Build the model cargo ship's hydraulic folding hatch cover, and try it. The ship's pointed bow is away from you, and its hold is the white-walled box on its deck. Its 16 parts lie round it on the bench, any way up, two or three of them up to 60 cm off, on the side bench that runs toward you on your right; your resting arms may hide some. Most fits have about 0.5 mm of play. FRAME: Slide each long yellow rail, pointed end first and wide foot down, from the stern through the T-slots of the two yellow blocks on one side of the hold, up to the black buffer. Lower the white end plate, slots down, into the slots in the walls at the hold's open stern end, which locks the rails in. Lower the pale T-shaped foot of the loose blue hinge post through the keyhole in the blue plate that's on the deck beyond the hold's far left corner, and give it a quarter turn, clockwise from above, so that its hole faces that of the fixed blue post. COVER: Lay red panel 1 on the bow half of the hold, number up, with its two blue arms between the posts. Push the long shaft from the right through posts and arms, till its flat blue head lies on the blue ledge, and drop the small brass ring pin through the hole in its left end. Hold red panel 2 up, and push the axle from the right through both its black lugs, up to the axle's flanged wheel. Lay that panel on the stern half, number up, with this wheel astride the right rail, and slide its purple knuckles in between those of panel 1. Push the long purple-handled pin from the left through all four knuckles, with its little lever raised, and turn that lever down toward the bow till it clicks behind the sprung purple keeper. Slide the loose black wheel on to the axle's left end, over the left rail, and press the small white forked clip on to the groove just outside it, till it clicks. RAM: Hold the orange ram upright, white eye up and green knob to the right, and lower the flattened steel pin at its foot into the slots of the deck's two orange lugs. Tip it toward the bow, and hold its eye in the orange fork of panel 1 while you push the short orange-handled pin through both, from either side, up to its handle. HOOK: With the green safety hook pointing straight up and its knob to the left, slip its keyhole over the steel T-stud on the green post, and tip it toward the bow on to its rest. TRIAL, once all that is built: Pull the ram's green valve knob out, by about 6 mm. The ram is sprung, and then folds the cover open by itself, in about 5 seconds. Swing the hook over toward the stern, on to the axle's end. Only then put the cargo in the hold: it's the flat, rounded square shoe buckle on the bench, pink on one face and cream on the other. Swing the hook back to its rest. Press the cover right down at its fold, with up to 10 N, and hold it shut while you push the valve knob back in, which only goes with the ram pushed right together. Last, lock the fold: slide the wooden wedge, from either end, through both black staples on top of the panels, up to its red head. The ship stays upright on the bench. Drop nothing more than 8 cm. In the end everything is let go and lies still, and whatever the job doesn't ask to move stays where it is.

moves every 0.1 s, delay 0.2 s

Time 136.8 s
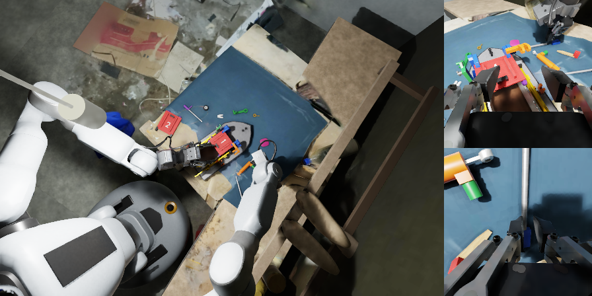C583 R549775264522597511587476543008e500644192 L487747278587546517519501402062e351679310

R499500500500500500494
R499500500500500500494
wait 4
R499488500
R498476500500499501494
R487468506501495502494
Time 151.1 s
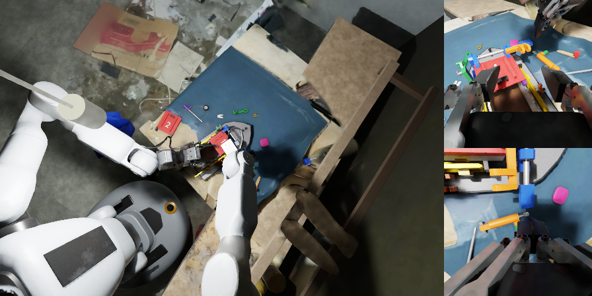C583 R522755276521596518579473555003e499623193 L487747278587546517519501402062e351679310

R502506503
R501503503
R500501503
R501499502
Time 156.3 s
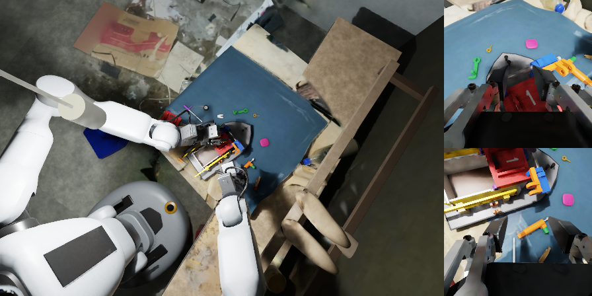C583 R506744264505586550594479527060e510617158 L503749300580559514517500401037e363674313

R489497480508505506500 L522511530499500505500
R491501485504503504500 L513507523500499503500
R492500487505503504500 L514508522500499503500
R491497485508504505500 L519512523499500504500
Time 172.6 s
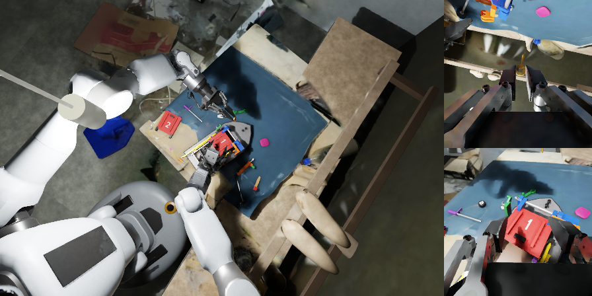C583 R492744290533554577592499460060e508652170 L506729308566542438559521578016e414640303

L488519501508510509490
L491515501506507507490
L493513501504505505490e497511502
L494513501502504503490e494514503
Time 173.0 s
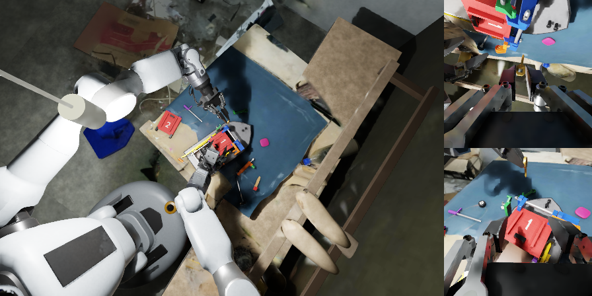C583 R492744290533554577592499461060e508652170 L501736308552556436566521572016e415643303

L499509501501501501490
L497510502
L498508501501502502490
L497509500501502502490
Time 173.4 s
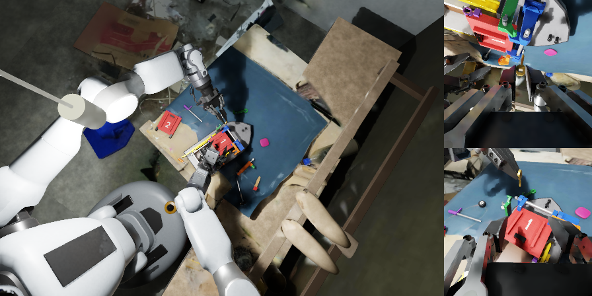C583 R492744290533554577592499461060e508652170 L500741308547560436568521570016e414647302

L498509500502502501490
L497509500501502502490
L498507500e496508502
L499503500e495502504
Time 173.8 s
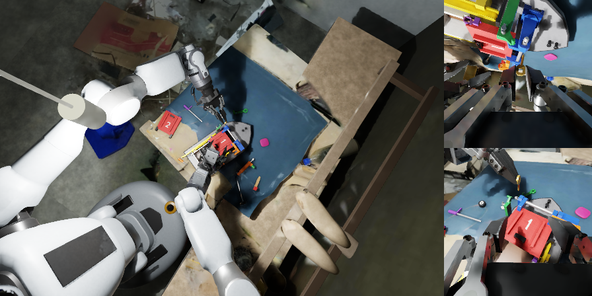C583 R492744290533554577592499461060e508652170 L499744308544562435569522568016e415650302

L501498501e497497503
hold
hold
hold
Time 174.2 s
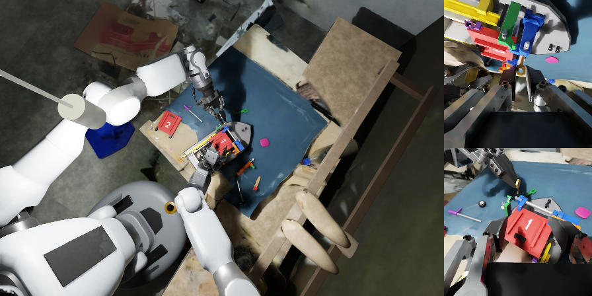C583 R492744290533554577592499461060e508652170 L499745308543562435570523568016e414651302

hold
L499502502502500498490
L499504501504500496490
L497505499503501496490
L496506498502501496490
L496505500
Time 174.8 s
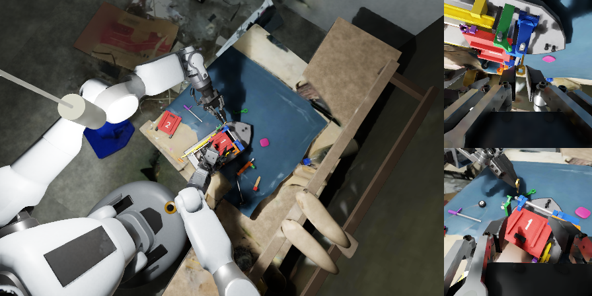C583 R492744290533554577592499461060e508652170 L499745309546563437571516569016e413649303

L497501499
hold
hold
hold
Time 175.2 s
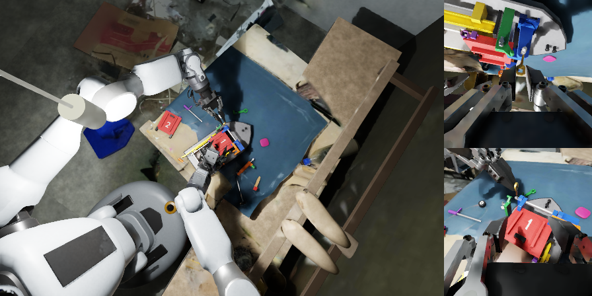C583 R492744290533554577592499461060e508652170 L498746309548562438571514569016e413647304

hold
L500502500
L500503500501501500490
L499504499
L500505499
L500505499
L500505498500501500490
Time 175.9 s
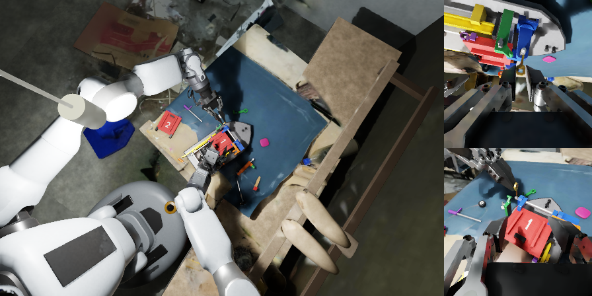C583 R492744290533554577592499461060e508652170 L498747309547563439572513568016e413648303

L500505498e494508503
L499506497e494509503
L500503498
L499503498
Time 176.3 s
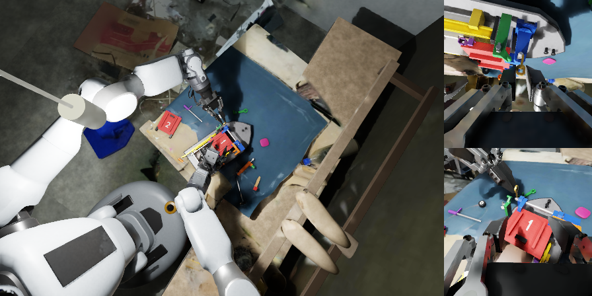C583 R492744290533554577592499461060e508652170 L498749309547563439572512568016e412650304

L498502498
L498502498
L498502498
L498502498
L498502498
L498502498
L498499498
L499496499
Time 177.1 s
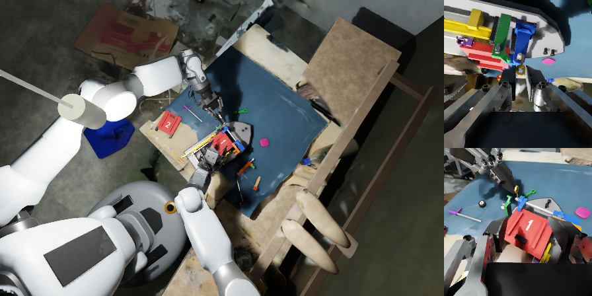C583 R492744290533554577592499461060e508652170 L498749309547563439572512568016e412650304

L499494499
L499493500
L499495501
L500497502e496495504
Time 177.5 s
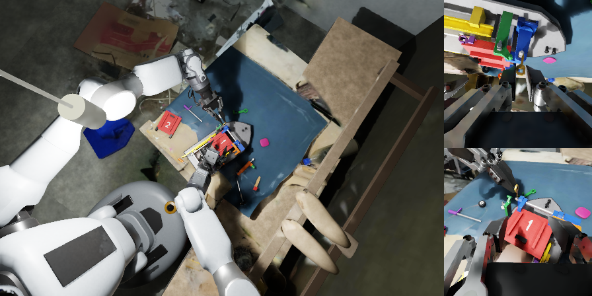C583 R492744290533554577592499461060e508652170 L498747309547563438572513568016e411649304

Le496497503
L502498501
hold
hold
